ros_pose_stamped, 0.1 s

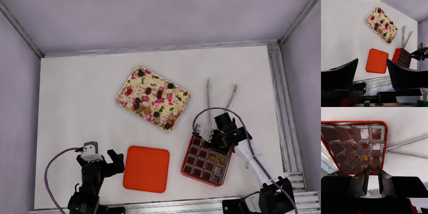R 251 -198 89, 8 31 -95, 92 -39 -4, 27. L 215 237 225, 80 -19 -57, 3 -93 36, 96. Camera 32 60 1455, 29 -2 -96, -7 -100 0
right_pose: {position: {x: 0.2506, y: -0.1976, z: 0.0886}, orientation: {x: -0.825, y: -0.541, z: -0.121, w: 0.106}}
right_gripper: {position: 0.0266}
left_pose: {position: {x: 0.2152, y: 0.2369, z: 0.2250}, orientation: {x: 0.880, y: 0.095, z: 0.439, w: 0.155}}
left_gripper: {position: 0.0956}

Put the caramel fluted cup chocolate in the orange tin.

right_pose: {position: {x: 0.2572, y: -0.1953, z: 0.0943}, orientation: {x: -0.819, y: -0.546, z: -0.142, w: 0.105}}
right_gripper: {position: 0.0053}
left_pose: {position: {x: 0.2153, y: 0.2369, z: 0.2252}, orientation: {x: 0.880, y: 0.095, z: 0.439, w: 0.156}}
